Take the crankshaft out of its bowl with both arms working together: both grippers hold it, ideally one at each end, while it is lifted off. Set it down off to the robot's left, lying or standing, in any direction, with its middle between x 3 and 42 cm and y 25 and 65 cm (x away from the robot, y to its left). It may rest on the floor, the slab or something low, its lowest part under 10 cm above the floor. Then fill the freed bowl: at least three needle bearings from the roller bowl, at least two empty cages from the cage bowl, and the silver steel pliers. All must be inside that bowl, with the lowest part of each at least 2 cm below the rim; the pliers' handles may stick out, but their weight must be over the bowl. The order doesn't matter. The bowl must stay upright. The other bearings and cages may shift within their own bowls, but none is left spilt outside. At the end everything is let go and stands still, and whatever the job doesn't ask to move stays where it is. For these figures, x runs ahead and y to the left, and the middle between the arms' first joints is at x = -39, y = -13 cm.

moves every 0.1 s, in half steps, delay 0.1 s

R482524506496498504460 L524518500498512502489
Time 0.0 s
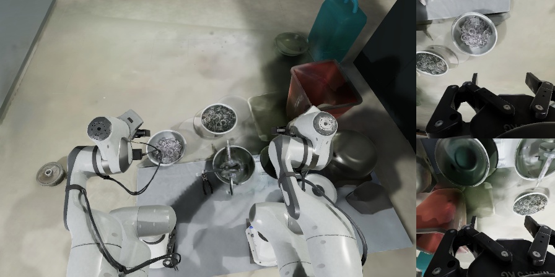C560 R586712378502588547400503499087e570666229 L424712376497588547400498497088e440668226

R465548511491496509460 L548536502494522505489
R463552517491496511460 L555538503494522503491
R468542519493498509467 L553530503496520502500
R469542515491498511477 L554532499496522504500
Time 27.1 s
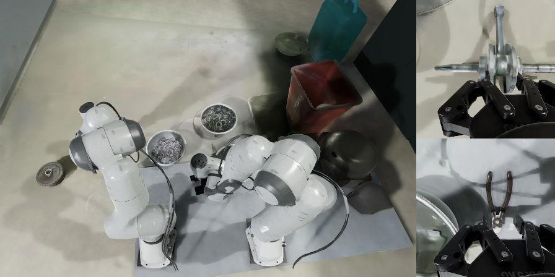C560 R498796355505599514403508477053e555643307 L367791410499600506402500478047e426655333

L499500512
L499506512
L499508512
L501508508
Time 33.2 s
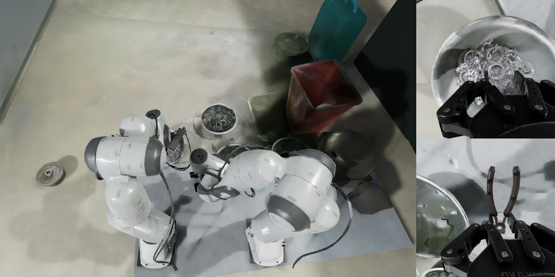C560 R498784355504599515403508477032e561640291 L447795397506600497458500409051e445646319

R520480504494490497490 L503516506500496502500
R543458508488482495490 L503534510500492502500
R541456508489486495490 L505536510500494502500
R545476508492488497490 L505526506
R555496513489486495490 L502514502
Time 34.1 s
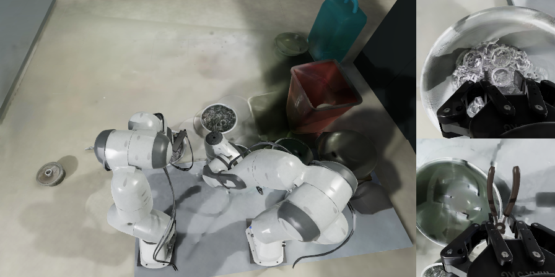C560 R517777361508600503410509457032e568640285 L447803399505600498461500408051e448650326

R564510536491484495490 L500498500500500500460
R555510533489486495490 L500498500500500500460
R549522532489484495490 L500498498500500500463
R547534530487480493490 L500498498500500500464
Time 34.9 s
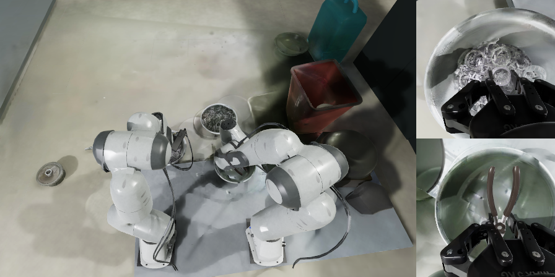C560 R537788373515598491424506436032e565641302 L447800399505600498461500408036e447648324

R511536505 L498448496
R508522503 L498446500
R506520497 L498442502
R504518498 L498468498
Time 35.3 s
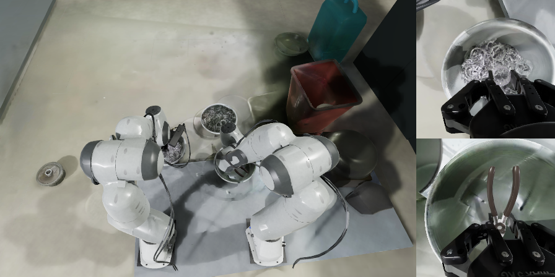C560 R539796373516598490425506434032e563643310 L447787399505600498461500408036e443644314

R504508500
R504502500500500500514 L502508500
R504500500500500500514 L500502504
R502500500500500500514
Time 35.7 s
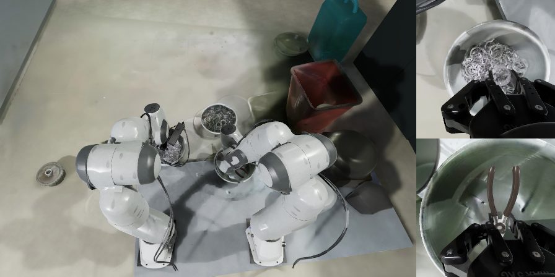C560 R539798373516598490425506434035e563643312 L447785399505600498461500408036e442643311

R502498500500500500508
R496470502
R492444505
R490438501
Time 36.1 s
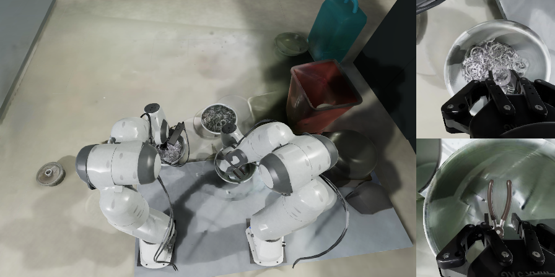C560 R539794374516598491425506434046e563643310 L447785399505600498461500408036e442643311

R492454499
R494470501
R496472502
R496474498
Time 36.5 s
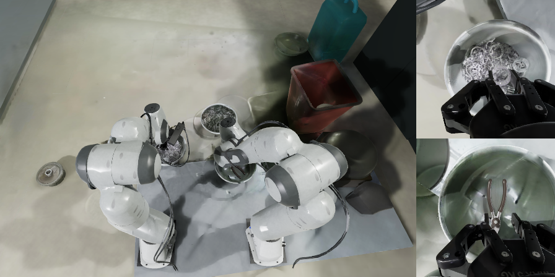C560 R537785375516598491425506434046e566641302 L447785399505600498461500408036e442643311

R496482498
R498484498
R498486498
R498484498
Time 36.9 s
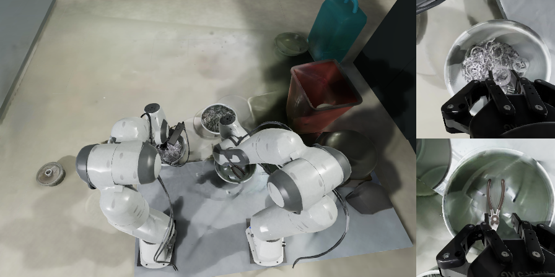C560 R537781375516598490425506434046e566640299 L447785399505600498461500408036e442643311

R496484500
R498488500
R500494498
hold
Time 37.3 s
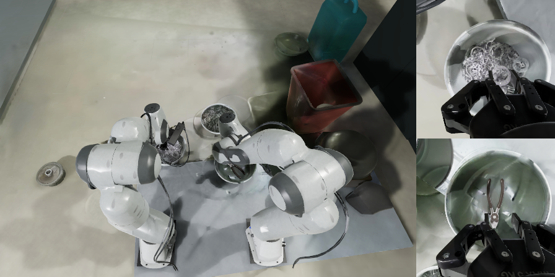C560 R536778375516598490425506434046e567640297 L447785399505600498462500408036e442643311

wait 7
R497496510504516500500 L517488486502508500490
R494494519506530501500 L534474473506514501490
R488494543508534503500 L548472457506514501490
R485500558506534503500 L548482451504510502490
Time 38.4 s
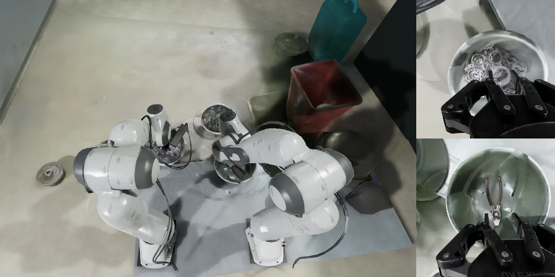C560 R535777378514599491416507446046e567640298 L452782396505600500455502411036e441642307

R482502570506530503500 L550494455504508502490
R480498570504526504500 L556494459504508502490
R482494566506524501500 L554492459504508502490
R482494566504524502500 L553492461504508502490
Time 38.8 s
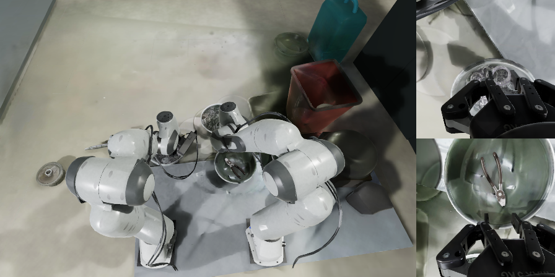C560 R532776391509599493406506466046e565642307 L463781387504600502449504414036e440640298

R484492568504522502500 L555494463504508502490
R486492568502520502500 L555496463504508502490
R484490566502522502500 L555494465504508502490
R480490568504522502500 L557494465504508502490
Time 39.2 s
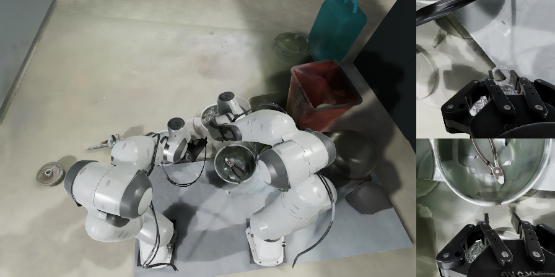C560 R528774405506600495402506482046e563645315 L475780379504600504444506418036e440640293

R482490566504520502500 L557492467504506502490
R484492566504522502500 L558494471504506502490
R484492568504524502500 L558494471502508502490
R484492566504522502500 L558494473502508500490
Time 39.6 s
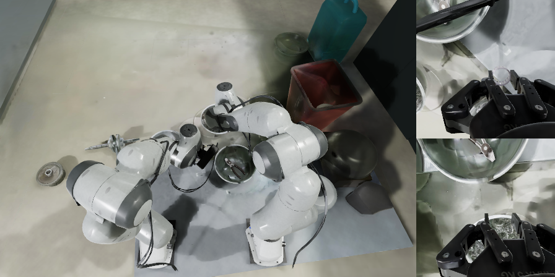C560 R524772418504600498400504499046e561648323 L488779373503600506439507421036e441640290

R482500564504526502500 L560492476504508500490
R482508566504530502500 L560494478504508502490
R487532557506530501500 L564496480504508502490
R490548547506532501500 L563498486504510502490
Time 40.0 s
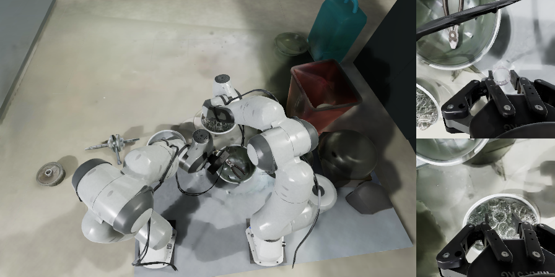C560 R520772432502600501402502520046e558653331 L502777368504600509434509426036e443640290

R496542524506522501500 L564500492504512502490
R499524510502508502500 L566502494506512503490
R502510504502506500500 L566504496506512503490
R502508502 L563516504506516501490
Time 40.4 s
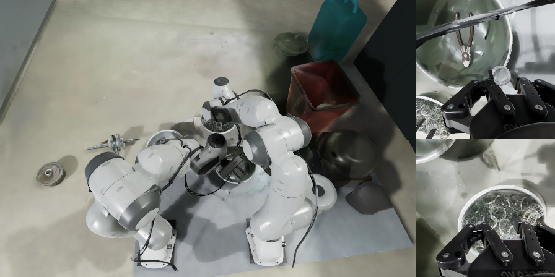C560 R519779436501600503406500533046e556657336 L516777365504599512427511433036e449640294

R500506502 L558528515506518501490
R502504504 L554534517508518501490
R505502506 L540546518506514501490
R502502504 L524556520506510501490
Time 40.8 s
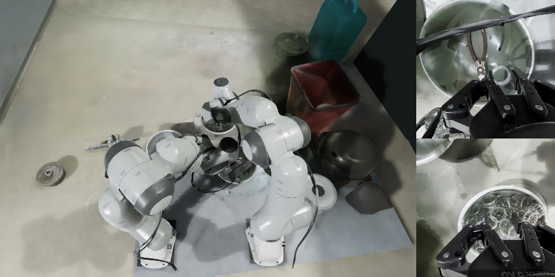C560 R519780436501600504406500534046e556657336 L528783367505599515419513443036e457643304

R502502504 L512552521504506502490
R502502502 L509536515
L505522508
L500520504
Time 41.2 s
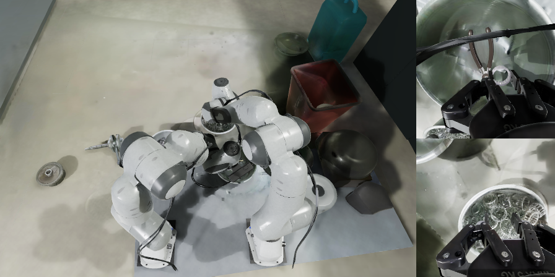C560 R519780436502600504406500534046e556657336 L531793370505598517416513447036e463647313

L501522506
L501510506502500500514
L500500502502500500514
L500496500500500500514
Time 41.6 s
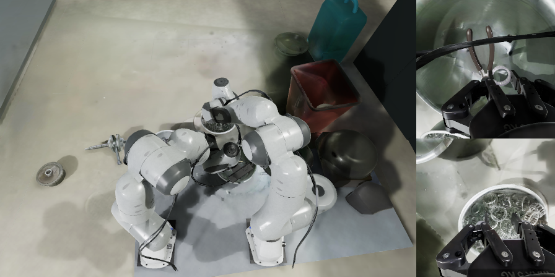C560 R519780436502600504406500534046e556657336 L531797371505598517417514447039e465649316

L498496500500500500508
L498488498
L498480496
L495460492
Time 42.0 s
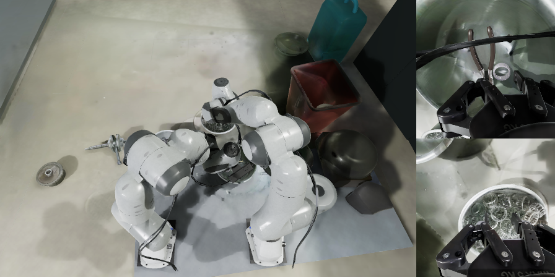C560 R519780436502600504406500534046e556657336 L531795371505598518417514447050e465648315

L493450491
L493450489
L493462489
L495482494
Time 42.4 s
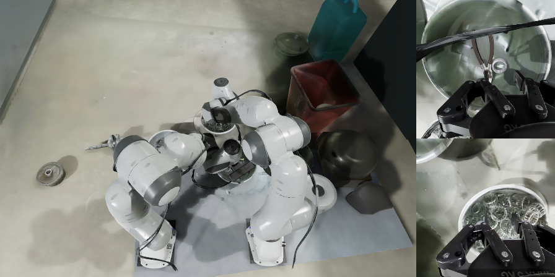C560 R519780436502600504406500534046e556657336 L531786370505598518417514447050e460645308

L496486496
L498484496
L497478494
L495480494
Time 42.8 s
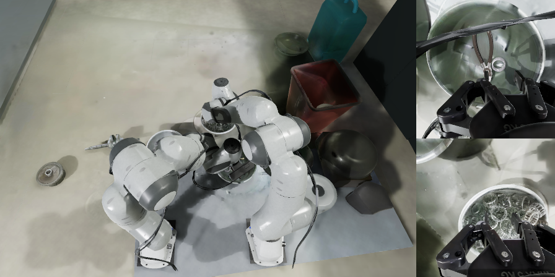C560 R519780436502600504406500534046e556657336 L531783369505598518417514447050e458643305

L496486496
L496486496
L498484496
L498488496
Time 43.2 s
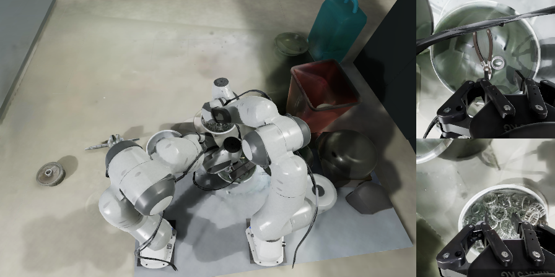C560 R519780436502600504406500534046e556657336 L530780368505598518417514447050e456643302

L498496496
hold
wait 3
R499518508500498500500 L496498498500512502500
R499534514500494500500 L492498497500522502500
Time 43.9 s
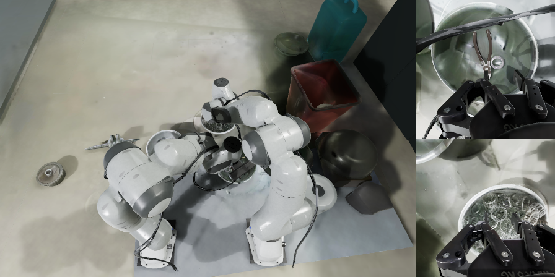C560 R519780436502600504406500534046e556657337 L530779368505598517415514448050e455642301

R499542514 L483500493500522502500
R501534510 L477502492502524502500
R500520504 L471502491502524502500
R500518502 L467502491500524500500
